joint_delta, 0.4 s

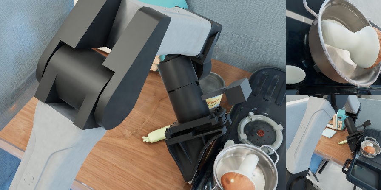R joints -7 137 99 -86 46 82, 303 -132 28, -47 -66 -58, -78 0 62, 24. Camera 44 -185 588, 52 29 -80, 49 -87 0

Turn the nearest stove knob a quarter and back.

R506516501486533499496
